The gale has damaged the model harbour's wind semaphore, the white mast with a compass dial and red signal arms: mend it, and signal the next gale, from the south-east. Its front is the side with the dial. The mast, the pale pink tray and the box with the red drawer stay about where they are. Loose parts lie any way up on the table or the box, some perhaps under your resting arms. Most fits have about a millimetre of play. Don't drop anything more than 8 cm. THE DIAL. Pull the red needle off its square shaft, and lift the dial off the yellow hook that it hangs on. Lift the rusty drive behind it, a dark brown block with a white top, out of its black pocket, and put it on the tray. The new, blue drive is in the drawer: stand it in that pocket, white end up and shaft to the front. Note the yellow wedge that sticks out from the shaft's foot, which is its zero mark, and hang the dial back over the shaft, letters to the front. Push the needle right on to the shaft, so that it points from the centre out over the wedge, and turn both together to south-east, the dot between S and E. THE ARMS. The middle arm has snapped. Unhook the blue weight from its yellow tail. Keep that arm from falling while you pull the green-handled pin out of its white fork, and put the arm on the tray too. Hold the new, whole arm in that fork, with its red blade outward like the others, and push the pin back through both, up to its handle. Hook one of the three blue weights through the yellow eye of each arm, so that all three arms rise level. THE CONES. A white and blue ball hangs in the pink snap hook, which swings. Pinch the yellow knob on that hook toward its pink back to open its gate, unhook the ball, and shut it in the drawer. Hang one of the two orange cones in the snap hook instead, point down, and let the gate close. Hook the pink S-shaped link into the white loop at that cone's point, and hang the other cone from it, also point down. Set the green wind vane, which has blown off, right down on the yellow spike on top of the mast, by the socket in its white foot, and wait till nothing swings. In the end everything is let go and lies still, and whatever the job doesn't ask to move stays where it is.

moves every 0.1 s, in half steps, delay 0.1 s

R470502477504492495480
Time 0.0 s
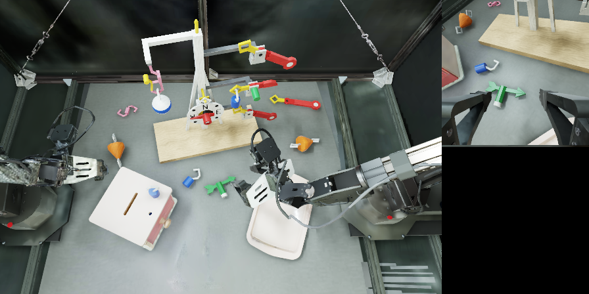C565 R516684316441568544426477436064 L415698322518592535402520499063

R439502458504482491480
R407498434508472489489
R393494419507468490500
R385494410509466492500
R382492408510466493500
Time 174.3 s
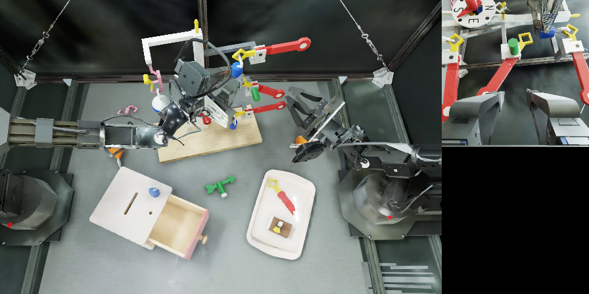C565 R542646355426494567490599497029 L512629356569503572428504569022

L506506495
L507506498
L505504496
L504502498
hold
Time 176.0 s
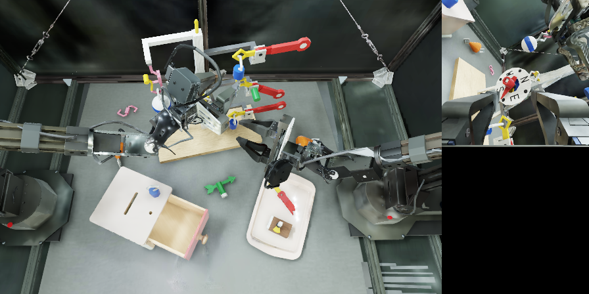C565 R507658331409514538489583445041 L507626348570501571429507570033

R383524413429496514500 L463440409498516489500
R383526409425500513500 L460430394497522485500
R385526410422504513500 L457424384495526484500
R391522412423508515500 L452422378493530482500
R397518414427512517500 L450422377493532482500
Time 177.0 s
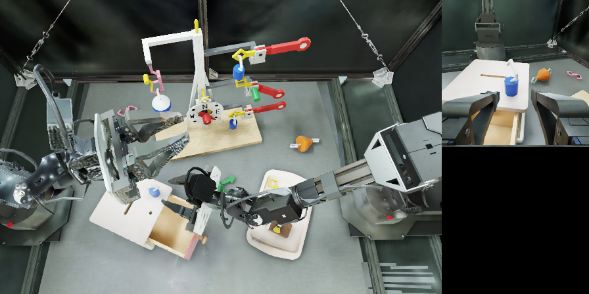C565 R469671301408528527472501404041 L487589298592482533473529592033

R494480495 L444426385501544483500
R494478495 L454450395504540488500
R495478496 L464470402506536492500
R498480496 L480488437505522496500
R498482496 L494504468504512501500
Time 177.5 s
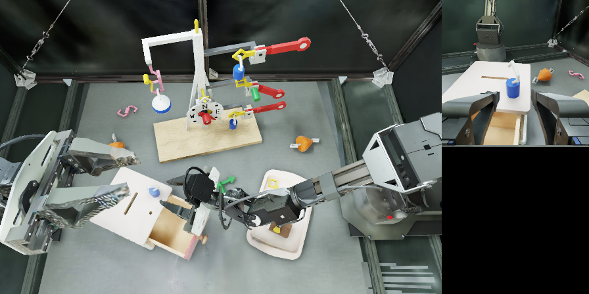C565 R469670300408528527472500404041 L476577277596472507502530595033

R498484496 L501510488505504504500
R500488497 L504512495
R501494498 L504510498
L505512496
L505510496
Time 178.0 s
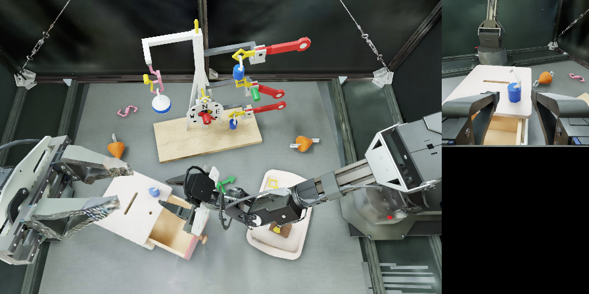C565 R469668300407526526473499404041 L476577276596472505504530595033

L504510498
L504510498
L503508500
L503506500
hold
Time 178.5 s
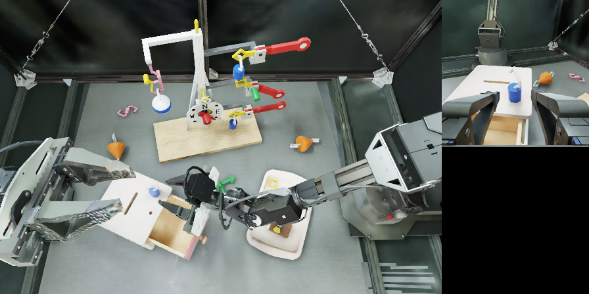C565 R469668300407526526473499404041 L476578275596473504504528596033

hold
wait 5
R488516506
R476530512502502501500
R467534517
R463528519
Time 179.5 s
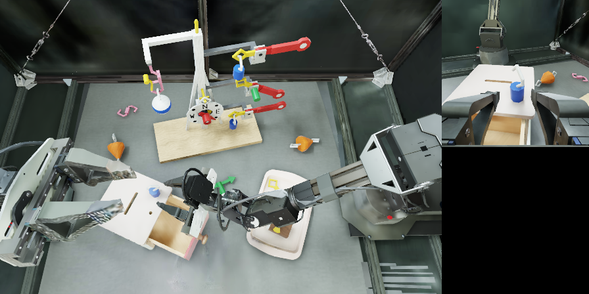C565 R466671299407525526473499404041 L476578275596473504504528596033

R468518519
R473514515498500499500
R484512511
R490510510
R494508511
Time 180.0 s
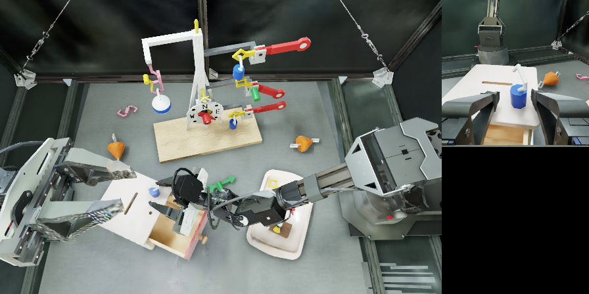C565 R462672300407525525474498404041 L476578275596473505503528596033

R494508511
R496508512
R496510512
R497504510501502498468
R498502506501502498468
R499502502503500500480
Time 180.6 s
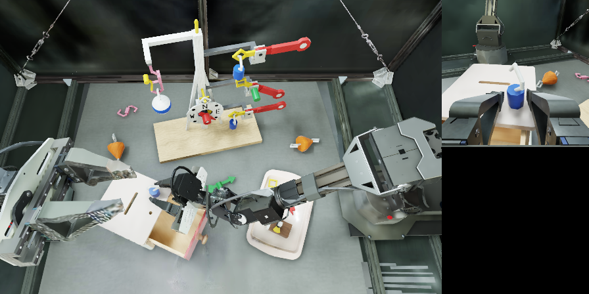C565 R462673302407526526473498404022 L476578275596473505503528596033

R500502500502500501488
R500502500500500500488
R502502501500500500488
hold
hold
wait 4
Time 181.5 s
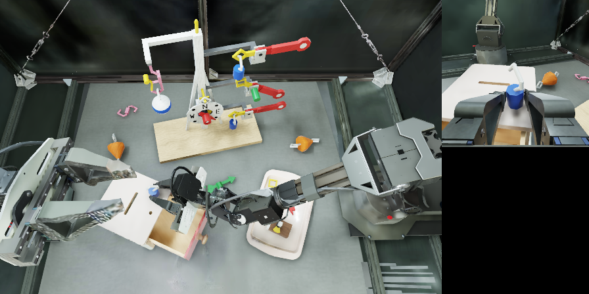C565 R461673302407525526473499404022 L476578275596473505503528596033

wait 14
R504476498
R507448498
R516434515498512506490
R523426530493524512490
R540442553488542519490
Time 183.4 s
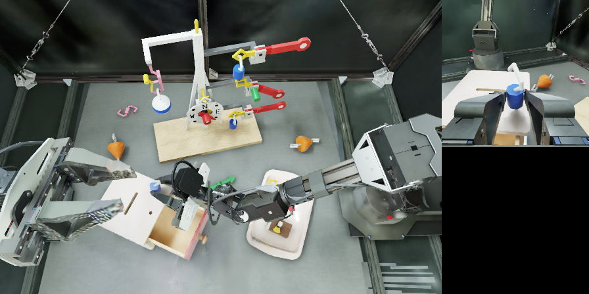C565 R464666305409525533466497406022 L476578275596473505503528596033

R553454566483552522490
R569456580482564527490
R581452595484574531490
R593462599489578527490
R601474599493580522490
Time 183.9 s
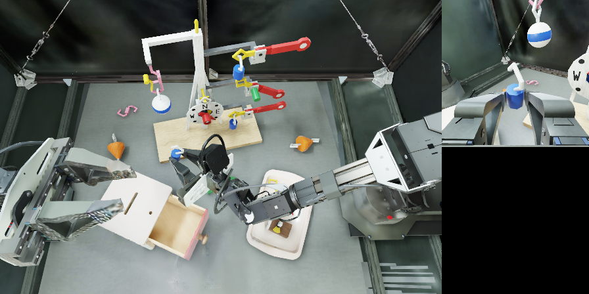C565 R480658325432515572427477436022 L476578275596473505503528596033

R604470594495580519490
R605466593497580520490
R603468586501576518490
R600468584502574517490
R591470572505566514490
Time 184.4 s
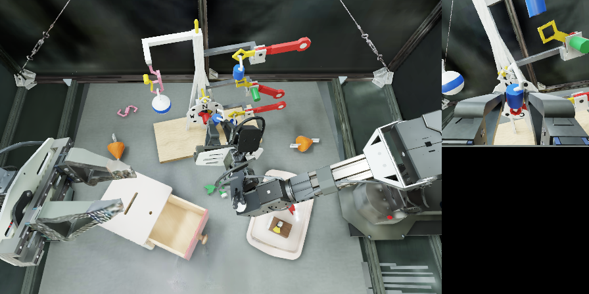C565 R504652344482510598408464487022 L476578275596473505503528596033

R581472562504560511490
R547482538502536507490
R516490515502516504490
R498498503
R491498498
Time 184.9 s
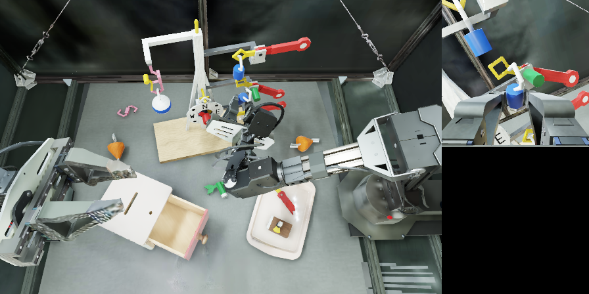C565 R515648353509508599409459511022 L476578275596473505503528596033

R491496498
R491496498
R493498500
R496498499
hold
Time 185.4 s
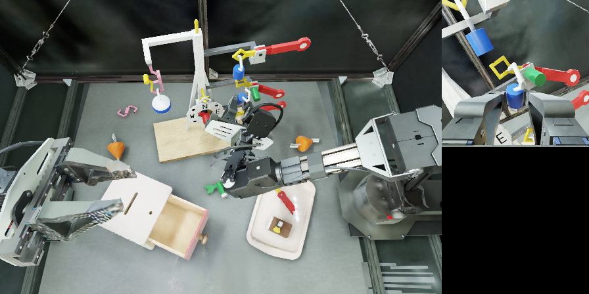C565 R514648353508508599409459511022 L476578275596473505503528596033

hold
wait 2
R498502503503498500490
R494504508506494499490
R496506509506494499490
R498508513506496499490
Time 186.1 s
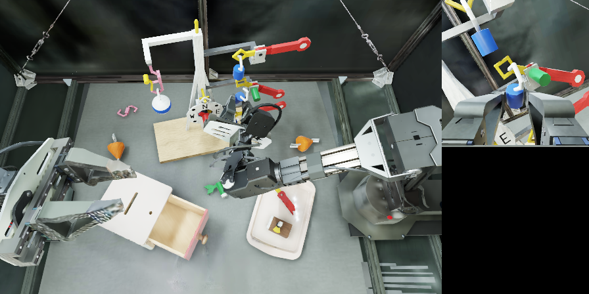C565 R513648353505505600409458507022 L476578275596473505503528596033

R496506515507496500490
R501506516
R503504512
R501502508502500501490
R500502510
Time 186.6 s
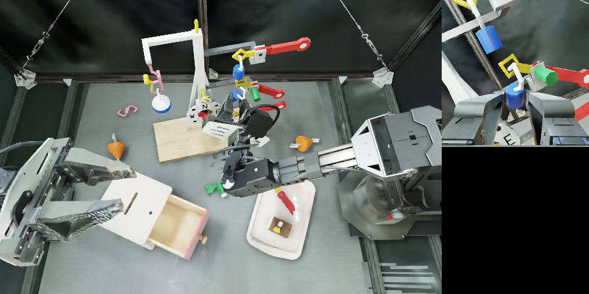C565 R511648354503502600410457503022 L476578275596473505503528596033

R499502517
R499502522
R497502523
R495504519
R495504516
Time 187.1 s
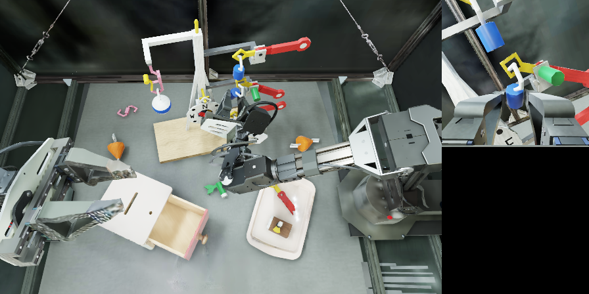C565 R510648357503501600410457503022 L476578275596473505503528596033

R498506516
R498506516
R500500500500500500490
R500500500
hold
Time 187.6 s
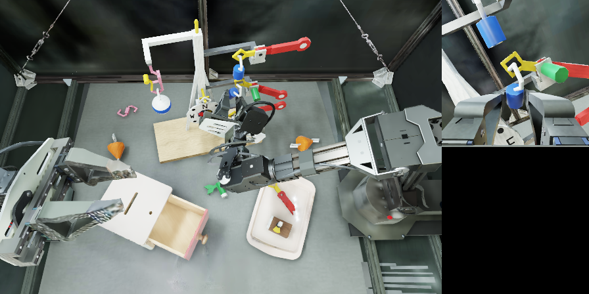C565 R509649357503501600410457503022 L476578275596473505503528596033

hold
R503504500
R508506496
R509508494
R510508493
R512508491
R514504488
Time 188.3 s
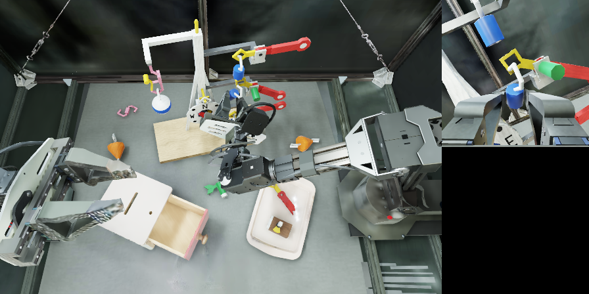C565 R510650356503501600410457503022 L476578275596473505503528596033

R518500486
R518496486498502499490
R517494491
R516492489499502502490
R517490491496502502490
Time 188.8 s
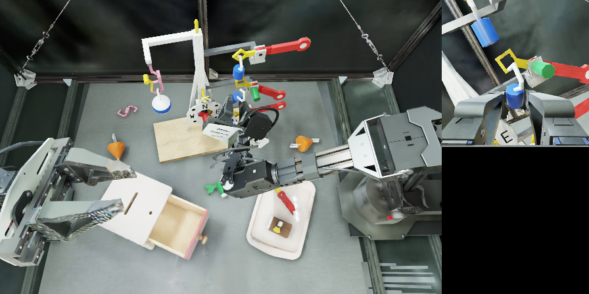C565 R512650354503502600410458504022 L476578275596473505503528596033

R518488489
R514490491
R512494494
R510498497
R508498499
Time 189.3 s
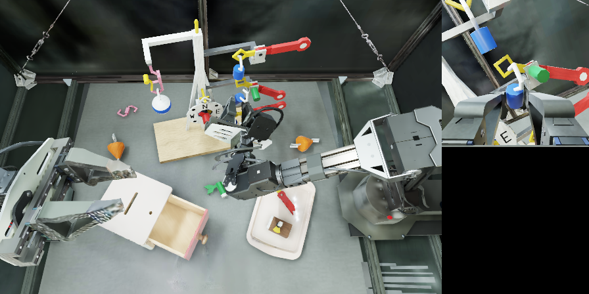C565 R513648353504503600410456505022 L476578275596473505503528596033

R508498499
R507498498
R506498499
R504500498
hold
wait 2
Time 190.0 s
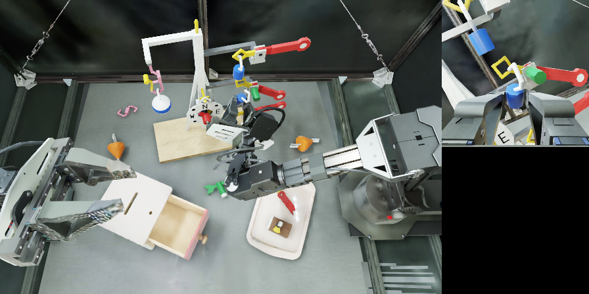C565 R514648352504503600410457505022 L476578275596473505503528596033

hold
hold
R498500499
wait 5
R495504506
R493506510
R488508513
R489508514
R492502517
R491496518499500502490
R493496515
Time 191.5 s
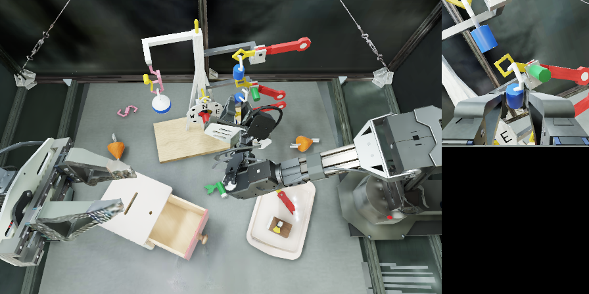C565 R512649354503504600410457504022 L476578275596473505503528596033

R494498511
R497498508
R498498509
R498498509
R500498507
R499500504
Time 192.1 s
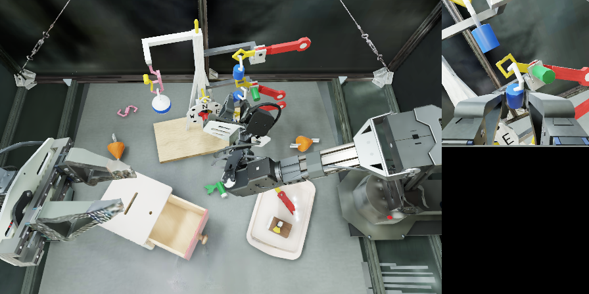C565 R512648355503504600410457505022 L476578275596473505503528596033

hold
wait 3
R502502501500502500490
R503504502498504499490
R503506502
R502504501
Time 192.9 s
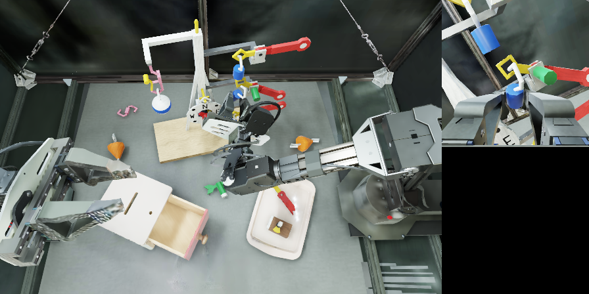C565 R512648355504505600410456506022 L476578275596473505503528596033

R498502506
R497502510
R495502514
R493502515
R492504511500498500490
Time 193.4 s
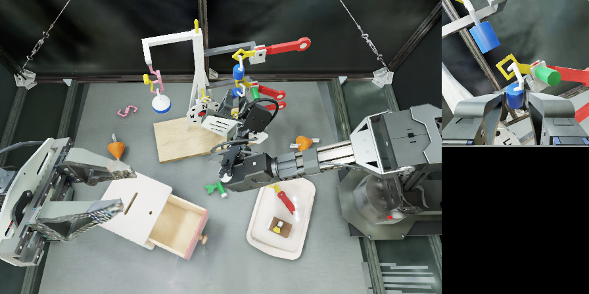C565 R511649357505505600410456507022 L476578275596473505503528596033

R493506510
R492508507
R494506508
R496500509499500504490
R496492509
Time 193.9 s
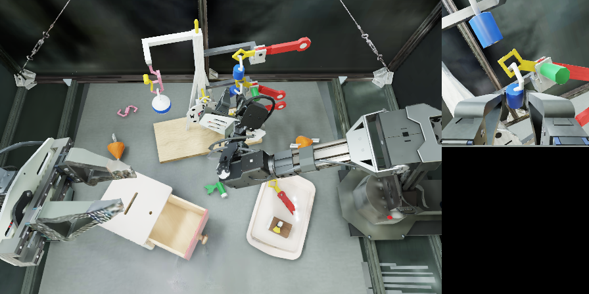C565 R510650359504505600410457506022 L476578275596473505503528596033

R498498503495498496490
R501506496490498487490
R503510492488498483490
R502508491487496485490
R502510491485496483490
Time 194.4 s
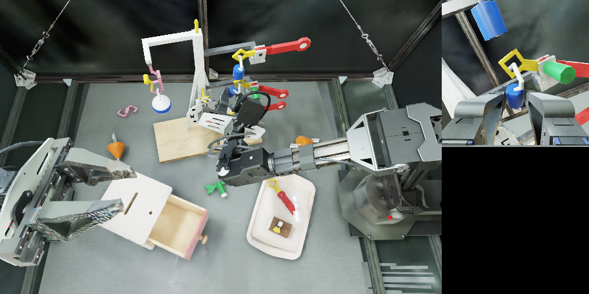C565 R510652360504511599406466507022 L476578275596473505503528596033

R503508492487496485490
R506508489486496482490
R507508488485496481490
R507506488485498483490
R506508489487498485490
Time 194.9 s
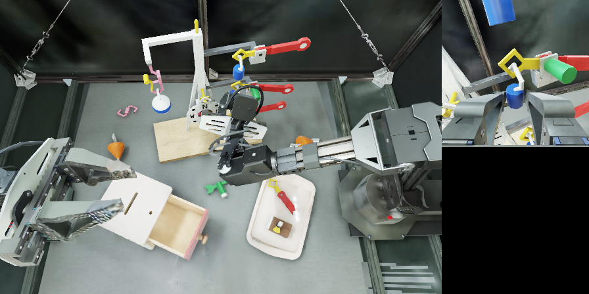C565 R511655358505520598402483508022 L476578275596473505503528596033

R504508491490498487490
R503508492490498487490
R503510492490500487490
R502508491491500488490
R499504494494500495490
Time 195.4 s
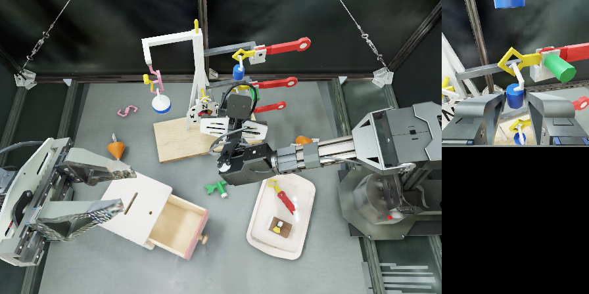C565 R512657357507527596400495508022 L476578275596473505503528596033

R501502496
hold
hold
hold
hold
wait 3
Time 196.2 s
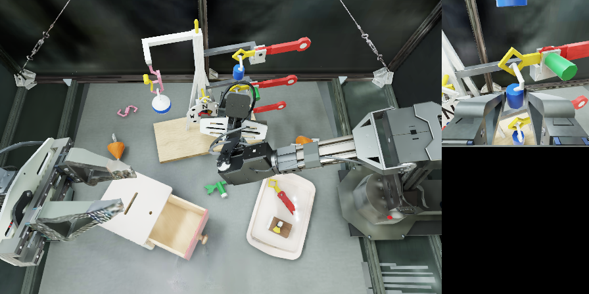C565 R512657357507528596400495509022 L476578275596473505503528596033

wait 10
R500500500501500498514 L510504513507508500514
R500500500501498498512 L520510523515516504514
R500500500503500500508 L531526541523520515508
R498496499 L533540545529522527500
R497492485 L526546552529520537500
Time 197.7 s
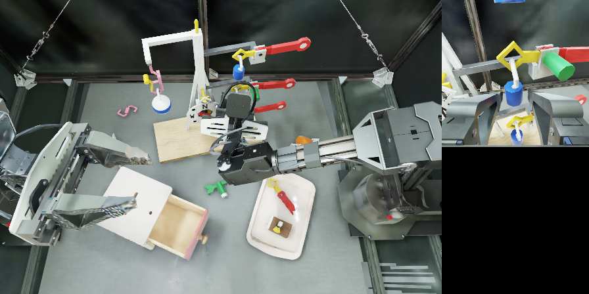C565 R512658357508528596400496509033 L482583280598482490513517598047

R497492485 L512522537517506531500
R493490472 L508520539515502537500
R493488467 L502526550514492551500
R492484461 L502538577515482567500
R492488471 L496540598505466569500
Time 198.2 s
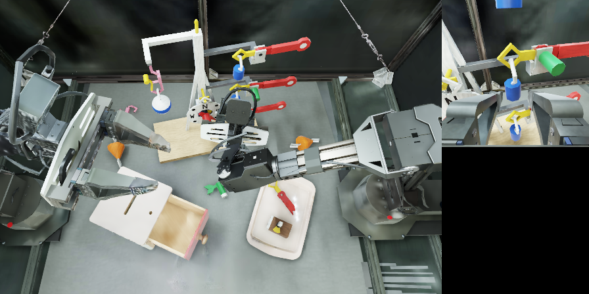C565 R512657352508527596400497509033 L484592290597519487511512599047

R494492485 L490540596494458568500
R494492495 L481536591486446562500
R496494499 L480534593482438559500
R495494496 L478532589481428551500
R497496498 L475532589482420547500
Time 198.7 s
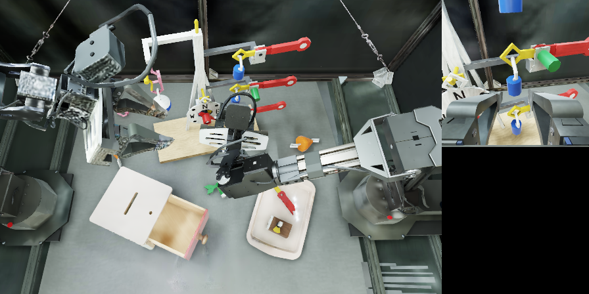C565 R512656350508527596400496509033 L481603310574565518462518590047

R498496499 L473530585485414539500
L471528581491410536500
L469526580498404529500
L469524577505400524500
L468520571512400517500
